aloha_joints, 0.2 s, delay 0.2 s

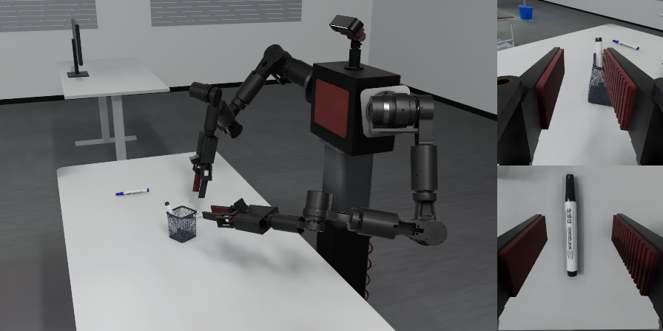R joints -47 87 82 -99 20 120 39, 475 -124 96, 20 1 -98, 6 -100 0, 54. L joints 85 82 -96 -99 -87 39 56, 527 220 172, 54 -83 -16, -82 -56 12, 31. Camera 935 1678 875, -32 -88 -34, -94 34 0
[1.479, 1.431, -1.669, -1.731, -1.510, 0.681, 0.971, 0.37, -0.824, 1.512, 1.439, -1.725, 0.348, 2.103, 0.686, 0.63]

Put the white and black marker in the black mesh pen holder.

[1.479, 1.431, -1.669, -1.731, -1.510, 0.681, 0.971, 0.37, -0.871, 1.538, 1.401, -1.763, 0.328, 2.084, 0.712, 0.64]
